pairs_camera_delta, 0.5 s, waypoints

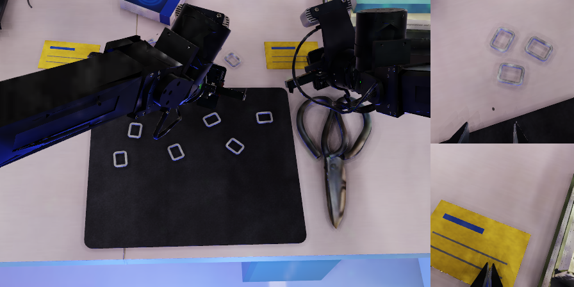R 157 -134 856, -34 -28 90, 91 -35 23, 0. L -33 -96 803, 11 -14 98, 96 28 -7, 32. Camera 703, 5 -46 -89

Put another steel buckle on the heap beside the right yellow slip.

R: position x=+1 y=+9 z=+5 rotation rx=-2.0 ry=+0.6 rz=+0.1 | L: position x=-39 y=+41 z=-33 rotation rx=+1.8 ry=-4.4 rz=-9.4 grip=-1
